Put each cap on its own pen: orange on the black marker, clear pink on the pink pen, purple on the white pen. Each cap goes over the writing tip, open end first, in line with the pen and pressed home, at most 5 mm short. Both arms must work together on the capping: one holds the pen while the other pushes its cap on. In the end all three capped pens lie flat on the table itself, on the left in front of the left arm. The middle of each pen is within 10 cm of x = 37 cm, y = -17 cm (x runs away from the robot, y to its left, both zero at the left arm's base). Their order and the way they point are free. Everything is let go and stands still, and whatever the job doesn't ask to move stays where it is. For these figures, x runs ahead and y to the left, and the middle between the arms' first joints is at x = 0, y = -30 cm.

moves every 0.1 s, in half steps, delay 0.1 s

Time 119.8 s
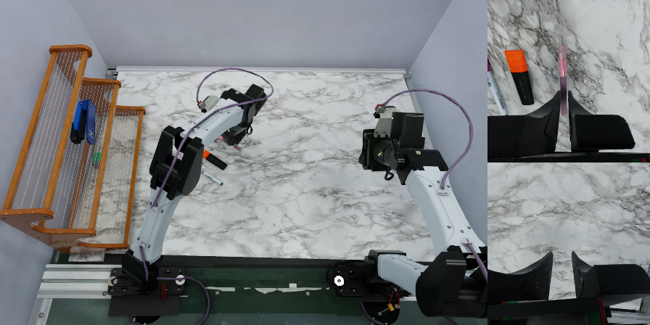C561 R586703364490577563599505508033 L488731396463587532558495581011

R525496510501514492500 L463534491497494520490
R525496510501514492500 L461538491497494520490
R525496510501512492500 L461542489497494520490
R525494510501512490500 L461544489497494520490
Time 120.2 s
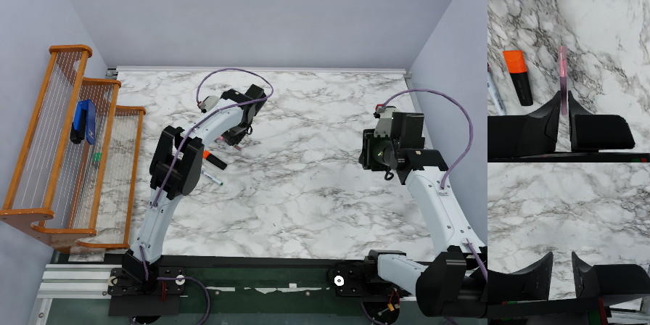C561 R586703364491577563600505508033 L488732397463587532558495581011

R523494510501512492500 L461538489497494520490
R523494508501512492500 L463532491497494520490
R521496508501510492500 L463528491497494520490
R521498507502510494500 L463528491497494520490
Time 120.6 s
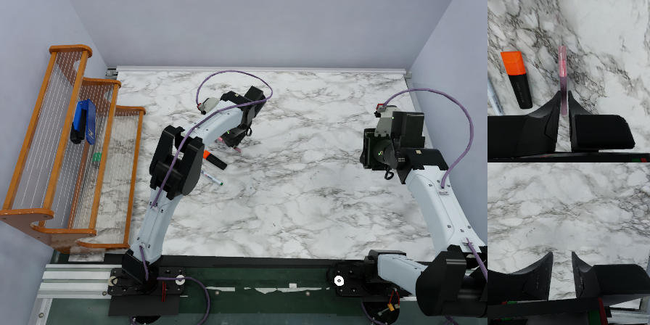C561 R587703364492577564600504507033 L488733397463587532558495581011

R519498507502510494500 L463528489497494520490
R519498507502510494500 L463528489497494520490
R519498507502510494500 L463528489497494520490
R519498507502508494500 L463528489497494520490
R519498507502508494500 L463528489495494520490
R517498507502508494500 L463528487495494520490
R515496507502506494500 L463528487495494520490
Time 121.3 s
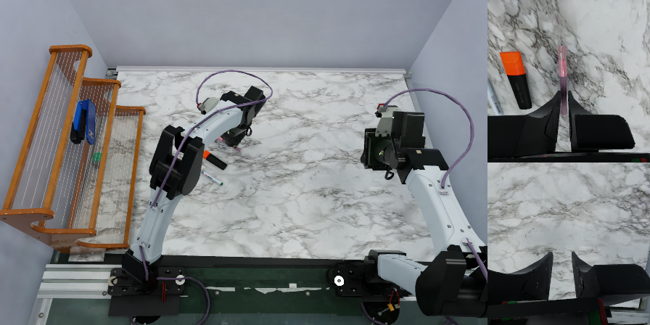C561 R587703364493577564600504506033 L488733397463587532558494582011

R515498507502506494500 L463528487495494520490
R513498507502506496500 L463528487495494520490
R513496507502506496500 L463528487495494520490
R513498507502506496500 L467526488497494520490
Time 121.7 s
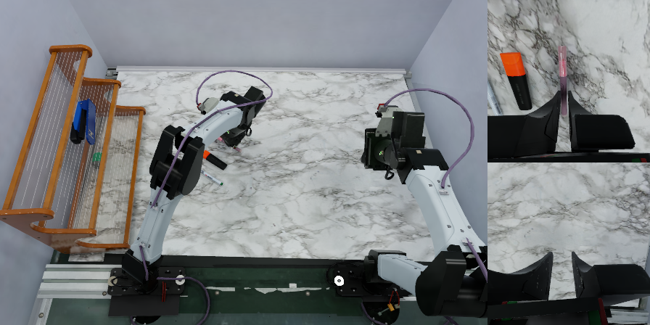C561 R588703364494577564600504505033 L487735397461586532557496582011

R513498507502506496500 L473518490497496516490
R513496507502506496500 L481506493499496510490
R513496507502506496500 L483508491499498508490
R513498507502506496500 L485508491499498508490
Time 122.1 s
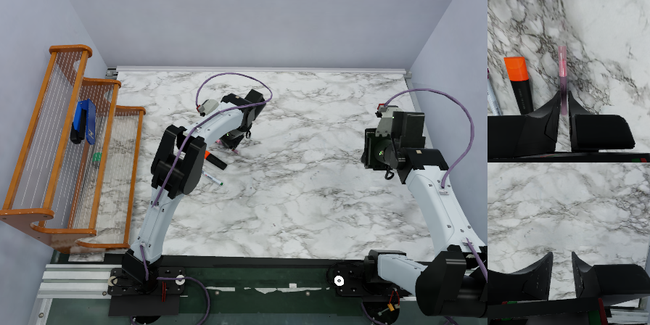C561 R588703364494577564600504505033 L485736397458585532556497583011

R513498507502506496500 L500500500500500500490
R513496507502506496500
R513498507502506496500
R513498507502506496500
R513496507502506496500 L500500500500500500519
R513498507502506496500 L500500500500500500519
R513496507502506496500 L500484500500500500518
R513498507502506496500 L500466500
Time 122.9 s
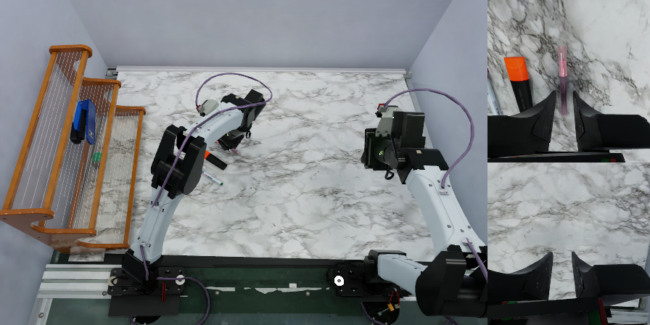C561 R588703364494577564600504505033 L485736397458585532556497583029

R513498507502506496500 L500428498
R513496507502506496500 L500390500
R513496507502506496500 L493364486
R513498507502506496500 L484354467
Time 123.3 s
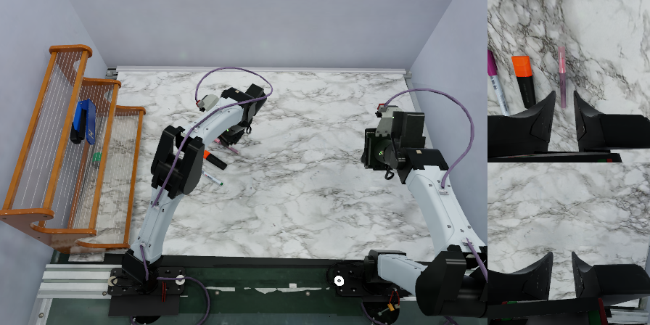C561 R588703364494577564600504505033 L486726398458585533556496583029

R513498507502506496500 L465360432
R513496507502506496500 L457352413
R513498507502506496500 L469372430
R513496507502506496500 L480408449
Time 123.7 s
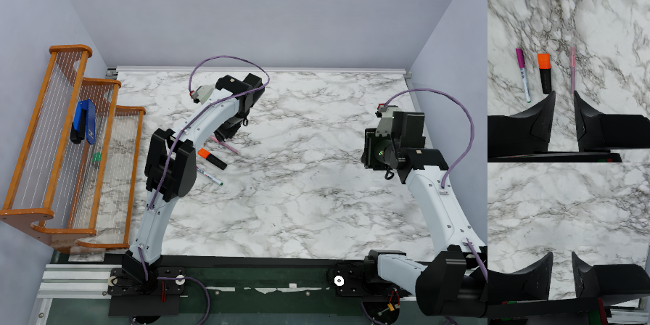C561 R588703364494577564600504505033 L481711390457585530556499583029

R513498507502506496500 L492452475
R513498507502506496500 L497486484
R513498507502506496500 L499490486
R513498507502506496500 L501488488
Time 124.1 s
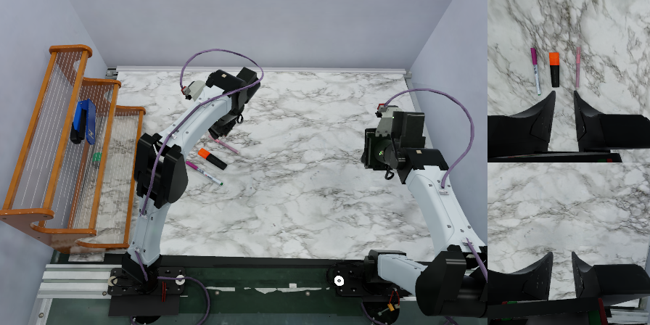C561 R588703364494577564600504505033 L480706388458585531556497583029

R513496507502506496500 L501488488
R511496507502506496500 L501486488
R507496508 L501486490
R504494506 L501486490
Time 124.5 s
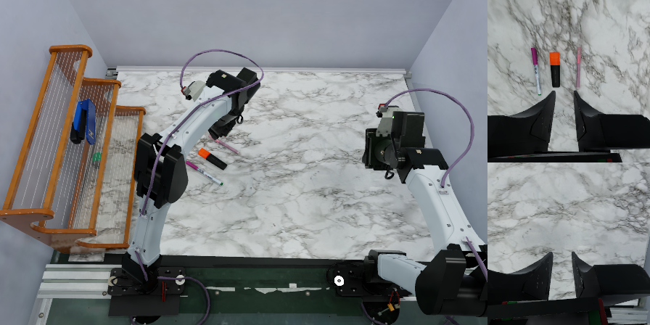C561 R589703364496577563600502503033 L480706388457585531556498583029

R504494506 L501486490
R502494506 L503486490
R502494506 L503486490
R502494506 L503486490
R502494506 L501486490
R502494506 L501486490
R502494506 L501486490
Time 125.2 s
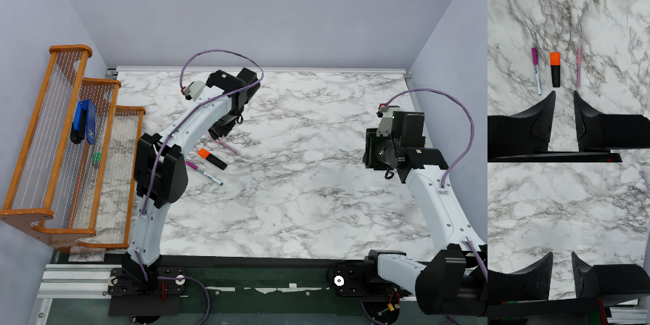C561 R589703364497577563600502503033 L479706388457585531556498583029

R500494506 L503486490
R500496504 L503486490
L501486492
L503486492
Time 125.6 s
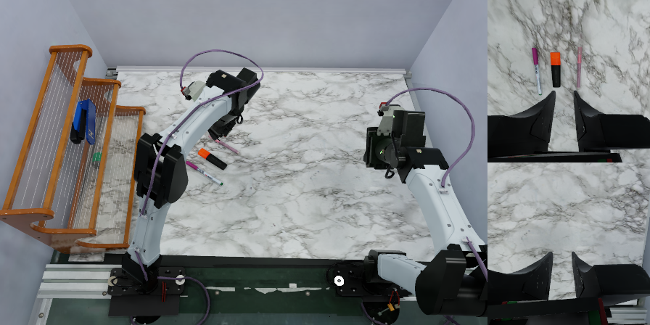C561 R589702365497577564600501502033 L479706388457585531556498583029

L503486492
L503486492
L503486492
L503486492
L503486492
L503486492
L504486494
L502488494
L502488496
L500488498
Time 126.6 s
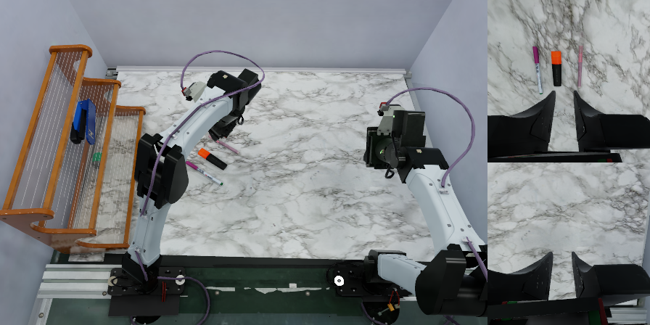C561 R589702365497577564600501502033 L480707387457585530556499583029

L500486500
L500486500
L500486500
L500486500
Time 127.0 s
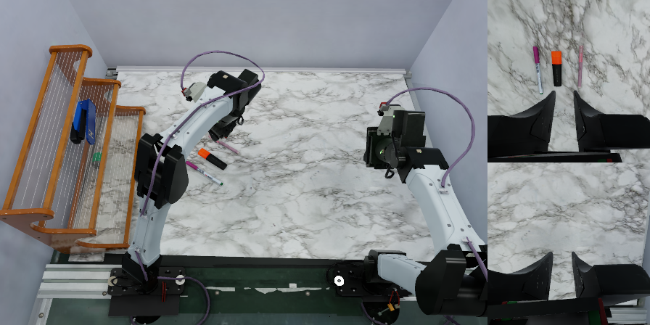C561 R589702365497577564600501502033 L480707387457585530556499583029

done
